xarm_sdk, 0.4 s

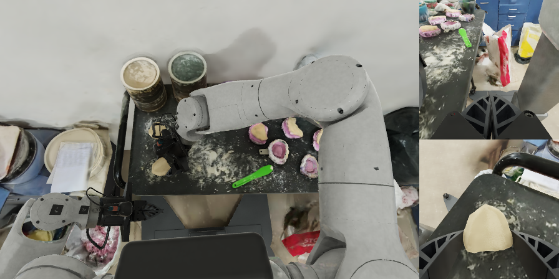R 298 114 39, -31 51 -81, 89 46 -5, 59. L 150 127 79, 0 -82 -57, -100 0 0, 0. Camera 98 -14 784, 35 -2 -94, -6 -100 0
right.set_servo_cartesian([297.9, 114.1, 39.2, -176.3, -36.2, 115.0])
right.set_gripper_position(623)
left.set_servo_cartesian([150.2, 126.9, 78.7, -179.8, -55.0, -90.2])
left.set_gripper_position(0)

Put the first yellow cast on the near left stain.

right.set_servo_cartesian([308.3, 124.4, 20.1, -179.5, -26.5, 119.6])
right.set_gripper_position(185)
left.set_servo_cartesian([150.2, 126.7, 78.6, -179.9, -55.0, -90.2])
